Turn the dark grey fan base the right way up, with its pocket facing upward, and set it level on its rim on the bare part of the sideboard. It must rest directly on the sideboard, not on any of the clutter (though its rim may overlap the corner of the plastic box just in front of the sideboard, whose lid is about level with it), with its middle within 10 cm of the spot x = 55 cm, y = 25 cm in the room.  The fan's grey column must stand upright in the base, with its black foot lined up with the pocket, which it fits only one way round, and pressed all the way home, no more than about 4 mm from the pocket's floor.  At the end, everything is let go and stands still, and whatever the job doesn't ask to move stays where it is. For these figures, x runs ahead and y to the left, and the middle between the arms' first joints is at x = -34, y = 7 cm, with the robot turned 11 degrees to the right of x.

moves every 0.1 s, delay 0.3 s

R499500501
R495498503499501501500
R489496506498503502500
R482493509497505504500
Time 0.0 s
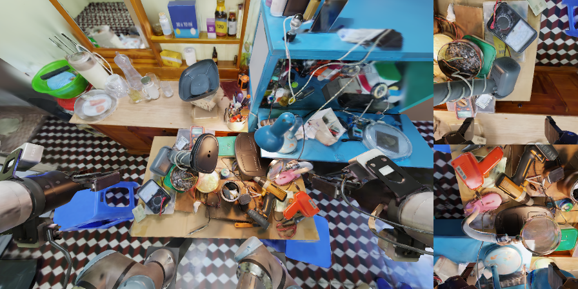C566 R578595270499588548400497503088 L418595273502588547400501502087

R474490513497507505500
R467487517496509506500
R460485520495511507500
R453484522495512507500
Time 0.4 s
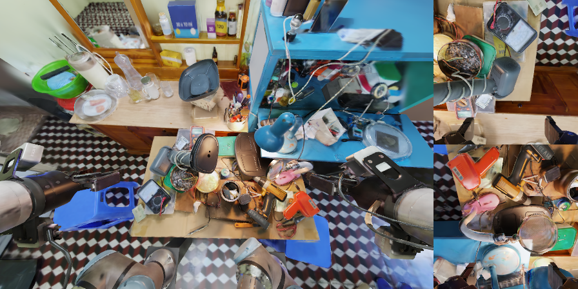C566 R576595271499588547400496505088 L418595273502588547400501502087

R447483523495513507500
R442482524495514507500
R438482524496515507500
R435482523497515507500
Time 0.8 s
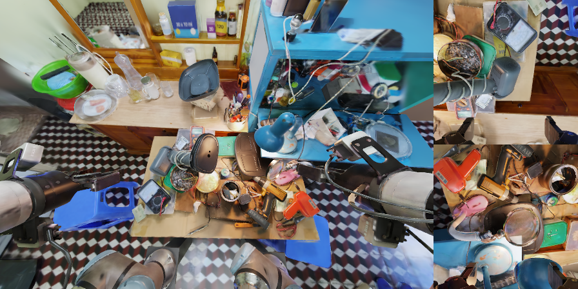C566 R567591275497590543401490514088 L418595273502588547400501502087

R434483521497515506500
R435484518498514505500
R439485515499513505500
R445487512499511504500
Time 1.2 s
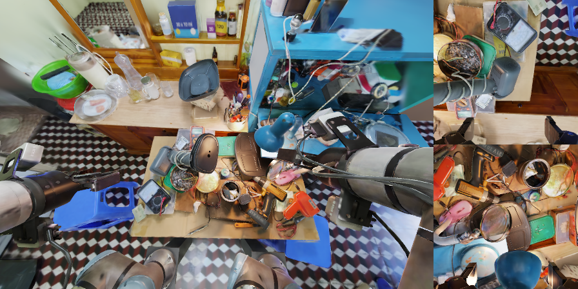C566 R553587281497591540405485526088 L418595273502588547400501502087

R454489509500509503500
R466492506500507502500
R478494504500504501500
R487496503
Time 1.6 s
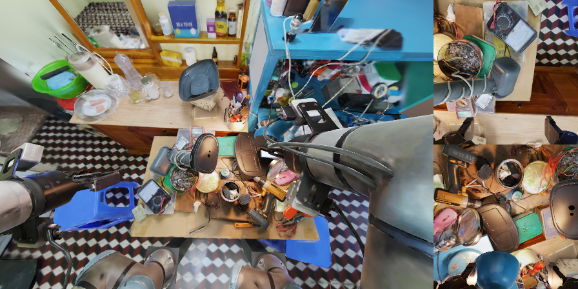C566 R538584285497592539409482536088 L418595273502588547400501502087

R493498502
R497499501
hold
hold
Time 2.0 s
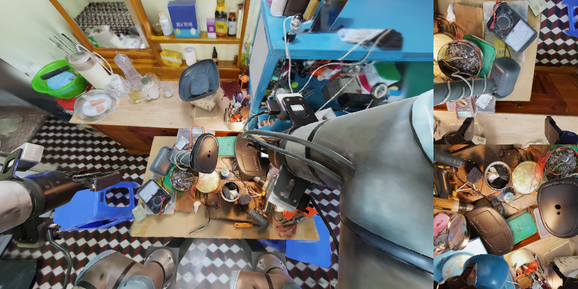C566 R532583286498592539411481540088 L418595273502588547400501502087

hold
R499498504500501501500
R496496514500503502500
R492493529499507505500
R486490548498511507500
R479490568497515510500
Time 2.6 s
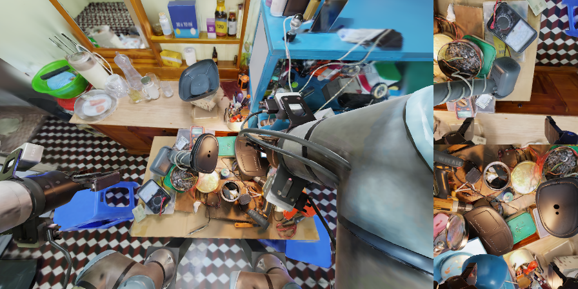C566 R531582286498592539411481541088 L418595273502588547400501502087

R471492588496519513500
R462499605495523515500
R453508618494526517500
R461510594495521513500
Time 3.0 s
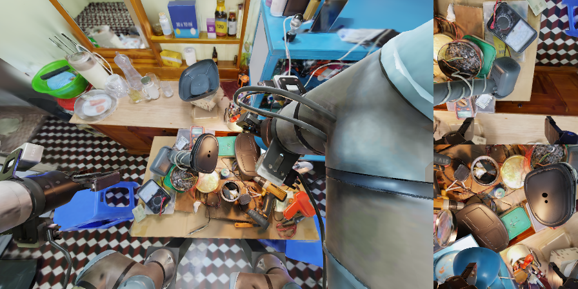C566 R528580296496592538415477548088 L418595273502588547400501502087

R454520600494523514500
R447532604493525514500
R437546613492528515500
R447540590493522512500
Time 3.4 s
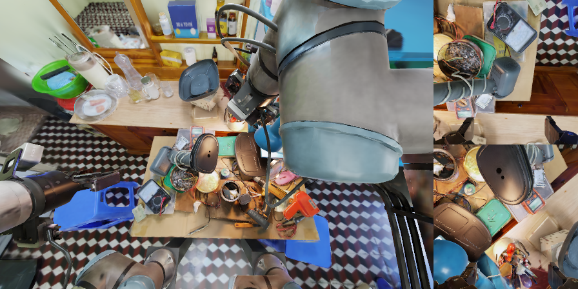C566 R519580321492593536430469564088 L418595273502588547400501502087

R441552591493523513500
R436562588492524513500
R430574588491525513500
R444561568493520510500
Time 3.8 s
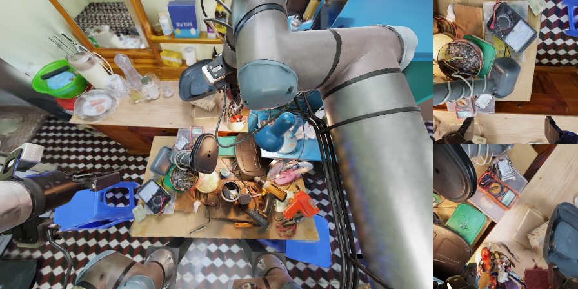C566 R506588346488594532448467579088 L418595273502588547400501502087

R443566561493520510500
R445567553493519509500
R446567547493518508500
R452562540494516507500
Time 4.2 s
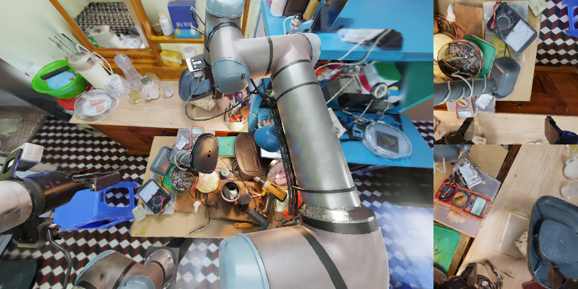C566 R491603366485594529467468589088 L418595273502588547400501502087

R462550529495512506500
R475534518496508504500
R486521510498505502500
R493511505499502501500
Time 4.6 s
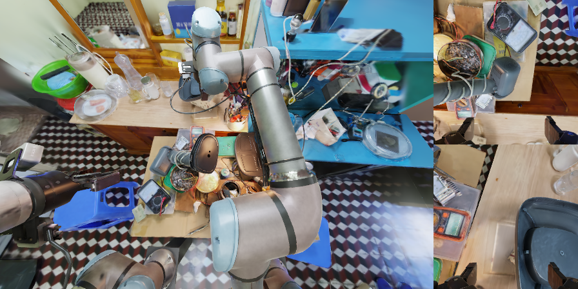C566 R478618378483595526483471594088 L418595273502588547400501502087

R497506502
R499503501
R500502501
hold
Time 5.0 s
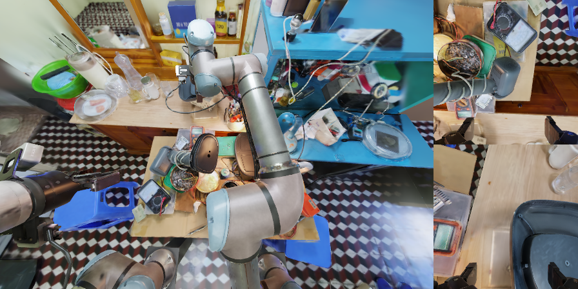C566 R474624381482595525489472595088 L418595273502588547400501502087

hold
hold
hold
hold
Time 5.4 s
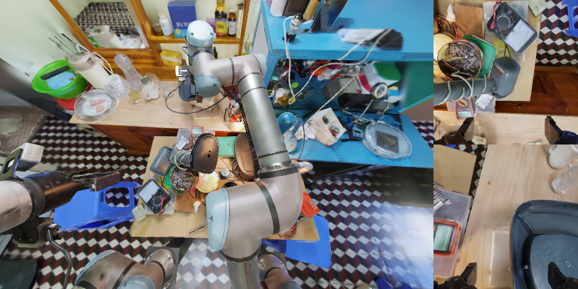C566 R473625381482595525489472595088 L418595273502588547400501502087

R500501500500500500492
R499503501500500500492
R498508503500500500472
R497512505500500500472
R497512504499500500476
R497514504499500499460
R496514504500500499468
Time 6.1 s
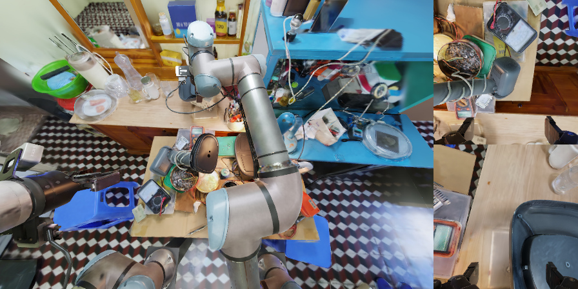C566 R473625381482595525489472595081 L418595273502588547400501502087

R496513504500500499480
R496513505500500499473
R496514504500500500481
R497514504500500500494
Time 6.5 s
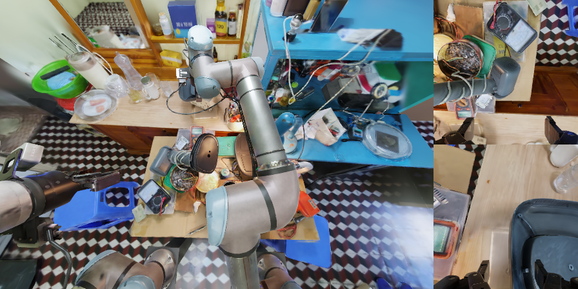C566 R473628383482595525489473596056 L418595273502588547400501502087

R497511503500500500494
R497512503
R497511502
R497510502
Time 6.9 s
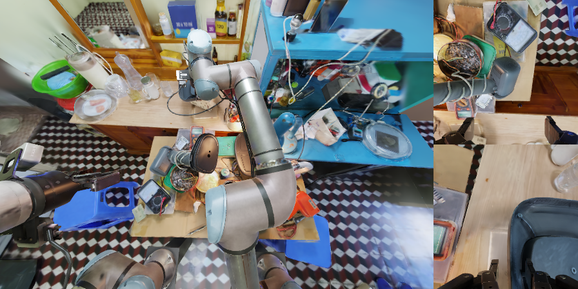C566 R472631384482595525488472595034 L418595273502588547400501502087

R497509501
R498508501
R498508501
R498507501
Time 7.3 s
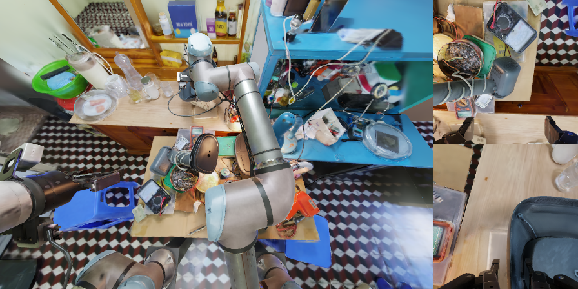C566 R471634385482595525488473595033 L418595273502588547400501502087

R498507501
R498506500
R498506500
R498506500
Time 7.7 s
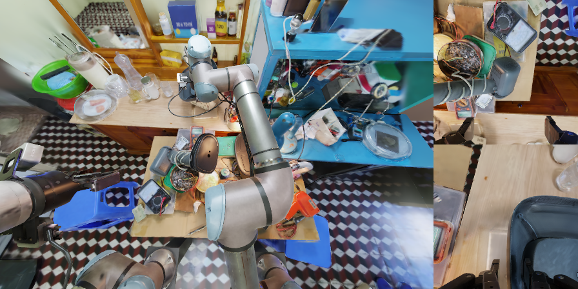C566 R471635385482595525488473595033 L418595273502588547400501502087

R498505500
R499505500
R499505500
R499506500
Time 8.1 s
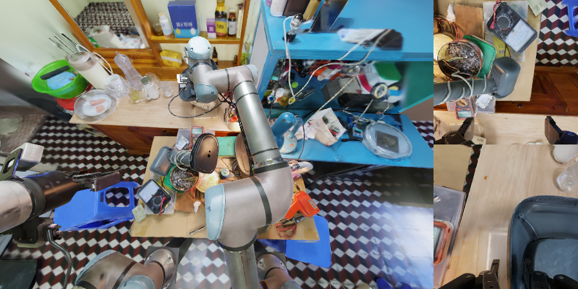C566 R471636385482595525488473595033 L418595273502588547400501502087

R499505500
R499505501
R498505501
R498504500
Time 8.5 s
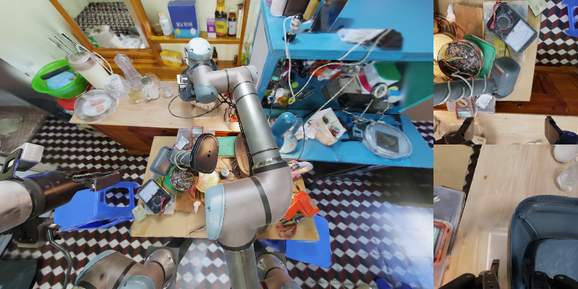C566 R471637385482595525488473595033 L418595273502588547400501502087

R498503500500500500466
R499501500500500500466
R499501500500500500466
hold
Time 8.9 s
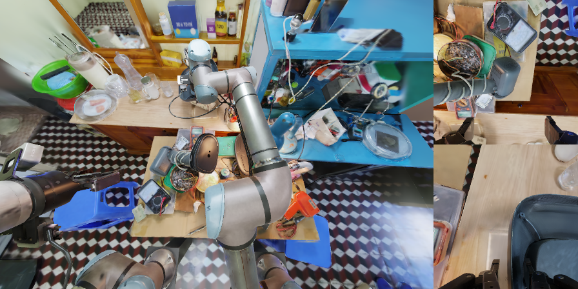C566 R471638386482595525488473596033 L418595273502588547400501502087

R499501499500500500474
R499501499500500500488
R500501499500500500489
R500501499500500500489
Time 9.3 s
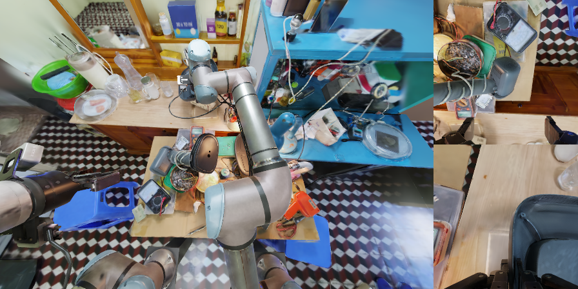C566 R470638386482595525488473595011 L418595273502588547400501502087

hold
hold
hold
hold
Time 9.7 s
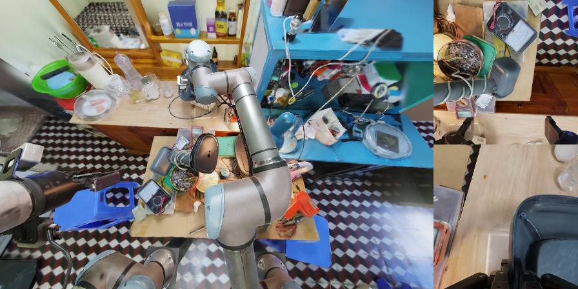C566 R470639386482595525488472595011 L418595273502588547400501502087

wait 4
R500497499 L501499501501499499500
R500494499 L501499501502498497500
R499489498 L503497503504497494500
R498483498499499501490 L505497504506495492500
R498482499 L504496504506495491500
R498480497499498502490 L505496505507494490500
